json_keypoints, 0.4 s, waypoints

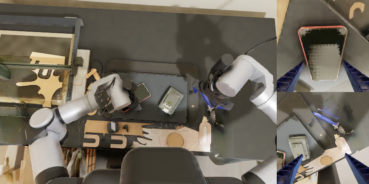R 336 -272 197, 0 0 -100, -60 -80 0, 102. L 373 40 56, 9 -15 -98, 85 53 0, 95. Camera 158 15 1105, 23 0 -97, -1 -100 0
{"right": {"points": [336.3, -271.1, 316.7, 373.2, -222.7, 196.6, 299.5, -320.5, 196.9]}, "left": {"points": [362.3, 58.5, 174.2, 422.0, 70.8, 56.0, 324.8, 10.0, 56.1]}}

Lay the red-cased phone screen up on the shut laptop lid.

{"right": {"points": [336.3, -271.1, 316.6, 373.3, -222.0, 196.5, 299.6, -321.1, 196.8]}, "left": {"points": [358.1, 98.2, 212.8, 418.2, 111.3, 94.5, 319.4, 50.3, 94.6]}}
